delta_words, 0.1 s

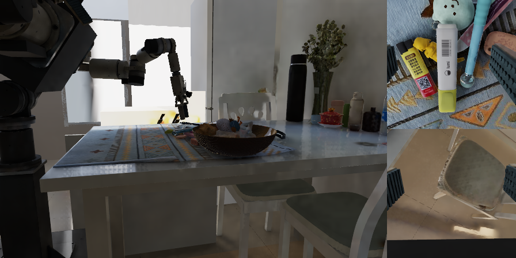R -164 -124 449, 55 83 12, 63 -32 -71, 76. L -38 140 1080, 19 98 -3, -17 0 -98, 70. Camera 214, 0 17 99, 100 0 0

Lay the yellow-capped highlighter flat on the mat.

L right 1 down 6 near 1 tipaway 0 close 18
